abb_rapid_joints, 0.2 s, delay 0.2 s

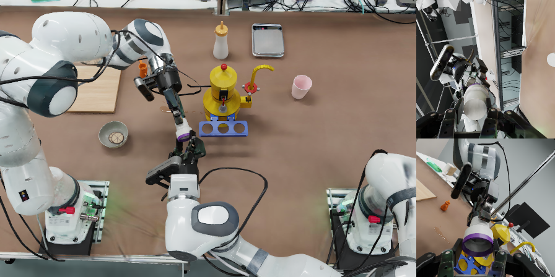R joints -15 -78 95 -109 -3 127 51, 130 98 309, 98 6 -21, 18 -73 66, 50. L joints -60 16 29 -120 -63 65 -114, 176 117 318, -94 -33 -13, 18 -13 -97, 37. Camera -285 17 1158, 44 2 -90, 3 -100 -1
T_ROB_R: MoveAbsJ [-15.0,-77.9,94.6,-109.5,-3.2,127.4,50.6], vmax, fine, tool0;
T_ROB_R: g_MoveTo 50.0;
T_ROB_L: MoveAbsJ [-60.5,15.9,29.3,-120.3,-62.5,64.9,-113.9], vmax, fine, tool0;
T_ROB_L: g_MoveTo 37.1;

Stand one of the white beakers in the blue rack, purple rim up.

T_ROB_R: MoveAbsJ [-15.0,-78.2,94.5,-109.3,-3.4,126.7,50.8], vmax, fine, tool0;
T_ROB_R: g_MoveTo 10.2;
T_ROB_L: MoveAbsJ [-60.4,15.8,29.2,-120.4,-62.5,65.0,-113.8], vmax, fine, tool0;
T_ROB_L: g_MoveTo 0.3;
